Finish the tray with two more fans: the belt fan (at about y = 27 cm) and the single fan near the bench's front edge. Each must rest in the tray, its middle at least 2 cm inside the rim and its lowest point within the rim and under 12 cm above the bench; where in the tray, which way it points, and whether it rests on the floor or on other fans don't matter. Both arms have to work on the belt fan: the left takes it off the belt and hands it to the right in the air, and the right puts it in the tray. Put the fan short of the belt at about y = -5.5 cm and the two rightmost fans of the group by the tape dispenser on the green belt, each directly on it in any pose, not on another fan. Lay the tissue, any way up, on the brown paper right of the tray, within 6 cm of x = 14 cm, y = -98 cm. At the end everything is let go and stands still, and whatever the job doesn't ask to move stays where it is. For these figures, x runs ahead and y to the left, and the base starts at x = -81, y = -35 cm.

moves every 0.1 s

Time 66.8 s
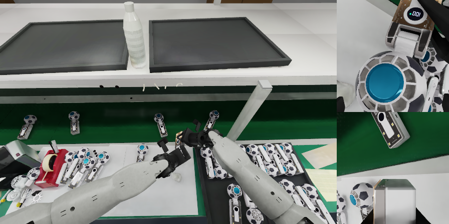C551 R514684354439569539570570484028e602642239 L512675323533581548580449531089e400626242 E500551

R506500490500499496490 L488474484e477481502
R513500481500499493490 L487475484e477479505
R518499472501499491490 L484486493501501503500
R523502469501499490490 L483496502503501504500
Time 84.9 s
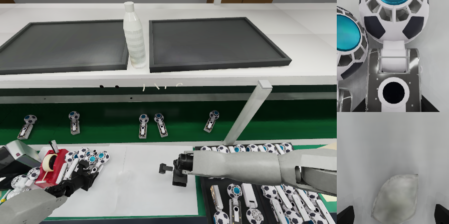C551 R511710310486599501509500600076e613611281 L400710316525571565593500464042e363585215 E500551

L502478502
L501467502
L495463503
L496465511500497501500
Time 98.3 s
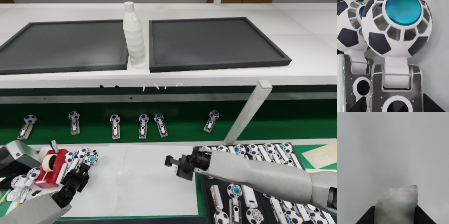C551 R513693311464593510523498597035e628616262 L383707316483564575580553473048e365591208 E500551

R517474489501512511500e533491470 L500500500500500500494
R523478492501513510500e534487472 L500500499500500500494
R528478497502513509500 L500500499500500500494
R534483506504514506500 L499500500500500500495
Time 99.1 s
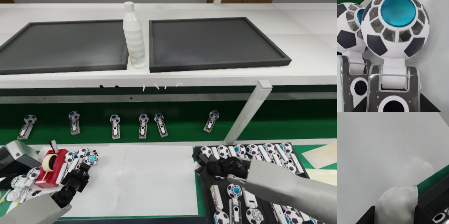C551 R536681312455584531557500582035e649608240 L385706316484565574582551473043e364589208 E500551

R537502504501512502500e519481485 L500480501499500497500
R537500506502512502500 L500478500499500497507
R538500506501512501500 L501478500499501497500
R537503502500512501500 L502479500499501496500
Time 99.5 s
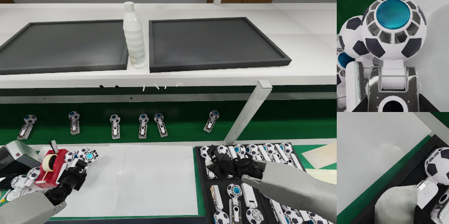C551 R550680316459582540570500571035e656601234 L386698315488568573584546472043e361582209 E500551

R536503503501512501500 L501479501499500496500
R537502503501512501500 L501479504499499496500
R537501504501512501500 L502479507499499496500
R538502504501512501500 L501481511500498495500
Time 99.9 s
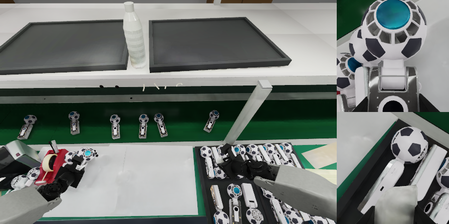C551 R564680318465580548581501559035e661595228 L387691317491570571588539472043e359575210 E500551

R538502504501512501500 L500483514500498495500
R539503504501512500500 L499486518500497496500
R539503505501512500500e508489486 L500488521500497496500
R538502505501512501500e507490486 L500492523500496496500
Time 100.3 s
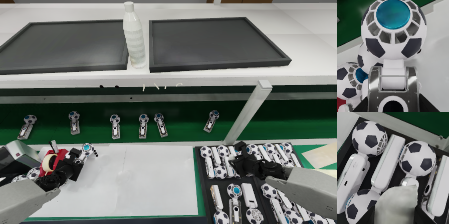C551 R579679322472578556590501544035e664590224 L386687323492571570591533476043e359574211 E500551

R538505501501512500500 L499496523500496497500
R538507498500512500500 L499499522501496497500
R538504502500512500500 L499499522501496496500
R538501505501512500500 L499499522501495496500
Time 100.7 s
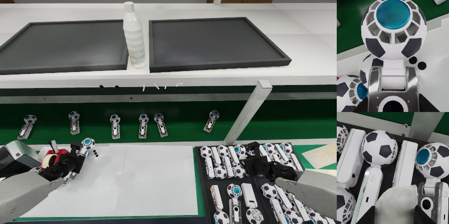C551 R593681323481578560596502529035e667585220 L385687330492572569594529481043e361580213 E500551

R539501505501511500500 L498498523501495497500
R539502504501511500500 L499499524501496497500
R539504503501511499500 L499499524501496497500
R538503503500511499500 L499499523501496497500
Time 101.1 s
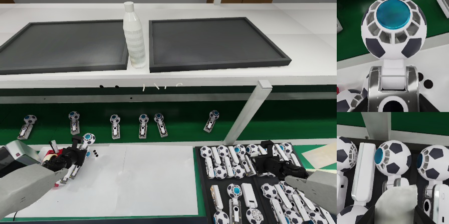C551 R607681325490577563599501514035e669581218 L384688338490573568596526486043e363587215 E500551

R538502503500511500500 L500498523501496497500
R539502504501511499500 L499498523501496497500e510521506
R540503503501511499500 L499498524501496496500e511521506
R538503502500510500500 L500501522501495496500
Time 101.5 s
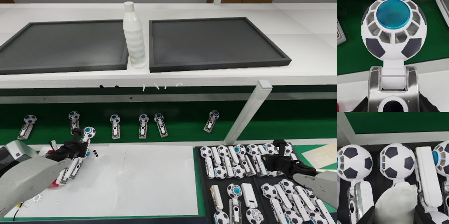C551 R622682327500576565600502499035e670577217 L383687347489572568597522492043e367594218 E500551

R538503502500510500500 L500504518500496497500
R540502503500510499500 L501500521501496497500
R539503502500510499500 L499497524501496497500
R538503502500511499500 L498497525502495497500
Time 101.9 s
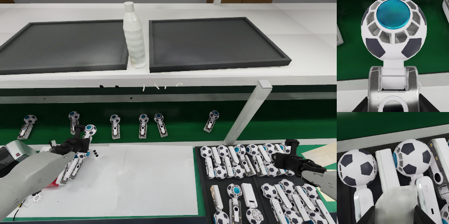C551 R637682328509576564599502485035e671575217 L383689353488573567598518498043e371600221 E500551

R538502502500511500500 L499497525502495496500
R538502503500510500500 L501498523501496496500
R540502502500510499500e500501496 L500498523501496497500
R539502502500510499500 L499497524502496497500
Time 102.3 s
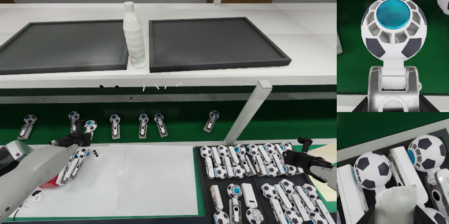C551 R652681331518576563596501471035e671574217 L382689361487573567599514504043e375605226 E500551

R538507498499511500500 L499497524502496496500
R539511495498511500500 L499498523502496496500
R537505501499510500500 L499497523502495497500
R536503503500510500500 L500497523501495497500
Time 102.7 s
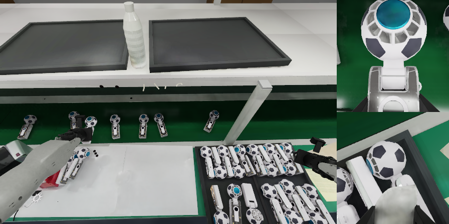C551 R667684331526577558591501458035e671574216 L381690369486573567599509510043e379610232 E500551

R536502503500510500500 L501498524501496497500
R536504502500511500500 L500497525502496497500e517514516
R536503503500511500500 L499497524502496497500e517513516
R536502504500510500500 L501501522502496496500
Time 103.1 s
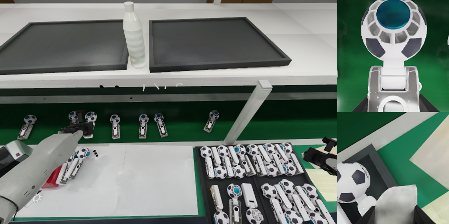C551 R682685331534577554584501445035e671576217 L380690377485573567599505516043e385614238 E500551

R535502504500510500500 L502504521501496496500
R536503504500510500500 L500506520501496497500
R535504504500510500500e494517502 L501507520502497498500
R534507504500510500500e492521503 L501511516502498498500
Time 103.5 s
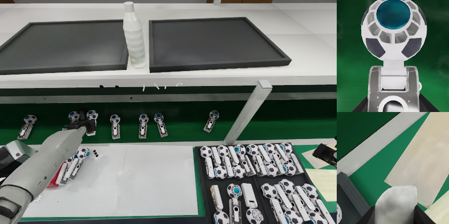C551 R697683335542576550575502434035e669580219 L379694383484573567598502521043e391617244 E500551

R532513502500510500500 L502514513502498498500
R528525498498508500500 L501516508
R525526504499507501500 L501516506
R520527509501505501500 L501516505
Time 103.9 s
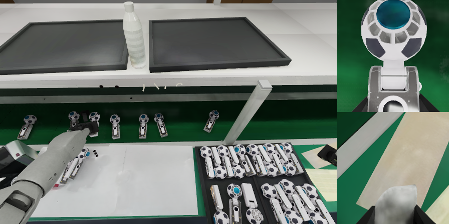C551 R710692335547577543568500426035e664590222 L380701385484573567597500522043e396620248 E500551

R515530511501503501500 L501516504
R509532509 L501514504
R503530507 L501512504
R500525506 L501508504
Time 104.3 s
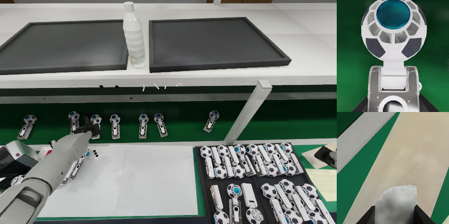C551 R714702337548577543566501425035e658600229 L379708385484573567597500523043e400622251 E500551

R500514505 L501503504
R501511504 L501502504
R501511503 L501502504
R503511502 L501502504
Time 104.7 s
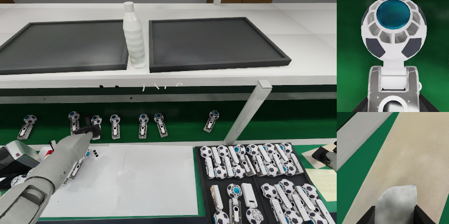C551 R716706339548577543566501425035e654604232 L379710385484572567597500523043e401622252 E500551

R499511503 L501502504
R497511503 L501502503
R498509503 L502503502
R500508502 L502503501
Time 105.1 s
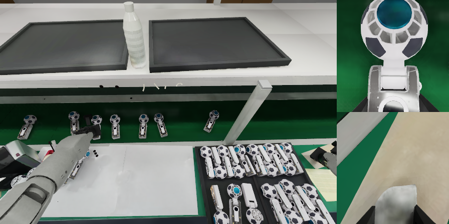C551 R716710340548577543566501425035e652607235 L379711386484572568597500523042e402622253 E500551

R500508502 L502504501
R499506502 L501502501
R498504501 L501502501
R498502501 L502502500
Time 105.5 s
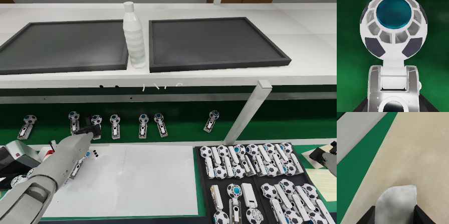C551 R717711340548577543566502425034e650608237 L379711386484572568597500523042e403622254 E500551

R498502500 L502502500
R498502500 L502502499
R498501500 L502502499
L502502499
L502501500
L502501500
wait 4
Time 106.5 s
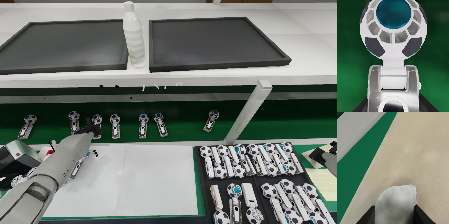C551 R716712340547577543566501425034e650608237 L379711387484571568597500523042e403622254 E500551

R500500500500500500540 L500500500500500500538
R500500500500500500540 L500500499500500500538
R500500500500500500538 L499499500500500500525
R500500500500500500519 L497499500500499500506
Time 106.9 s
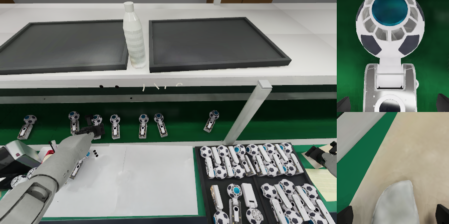C551 R716712340547577543566501425081e650608236 L380712387484572568597500522079e403623254 E500551

R500500500500500500508 L498499500
L498499500
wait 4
R495491496 L501490494
R490483492 L503481488
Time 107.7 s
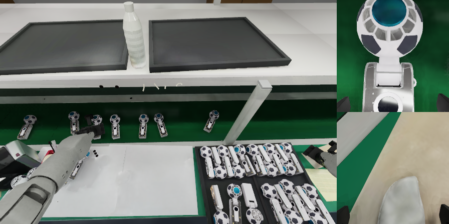C551 R712710341546577543566502425085e652607235 L382709386484572568597499523079e401622252 E500551

R488475487 L504473483
R494471480 L499471479
R493469480 L499470478
R489469482 L502471478
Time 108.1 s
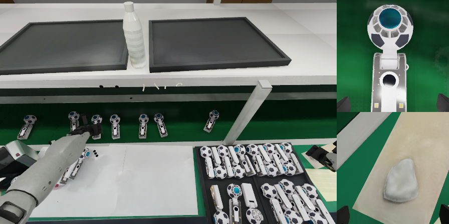C551 R707700335547577543566502425085e661596224 L382697379484572568597499524079e392619240 E500551

R487470483 L504471479
R487470483 L504471479
R489471485 L503472480
R490472486e513470486 L502473481e485491477
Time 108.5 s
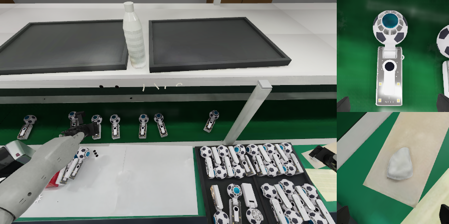C551 R701689329546577543566502425085e668584218 L384685372484572568597499523079e384615231 E500551

R493478489e509476490 L502480484e490494481
R493486488 L504488487
R496495490 L504497491
R501497496 L501499497
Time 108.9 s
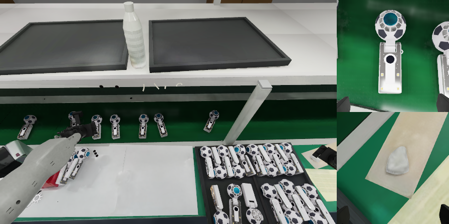C551 R699683326547577543567501426085e670577215 L385681367485572568597499523079e381613226 E500551

L499498500
L499498500
hold
hold
hold
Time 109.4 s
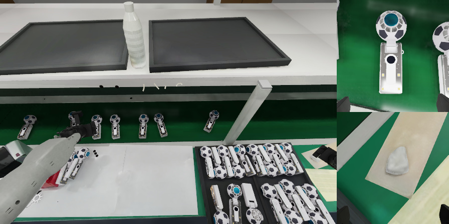C551 R699683326547577543567502425085e670577215 L385681367484572568597500523079e381613226 E500551

hold
hold
hold
hold
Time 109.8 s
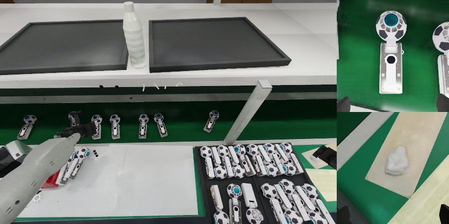C551 R699683326547577543567502425085e670577215 L385680367484572568597500523079e381613226 E500551

hold
hold
hold
hold
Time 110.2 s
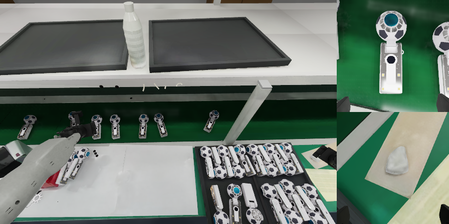C551 R699683326547577543567502425085e670577215 L385680367484572568597500523079e381613226 E500551

hold
hold
hold
hold
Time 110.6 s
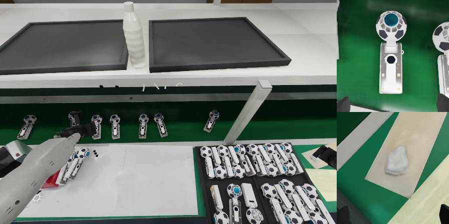C551 R699683326547577543567502425085e670577215 L385680367484572568597500523079e381613226 E500551

done
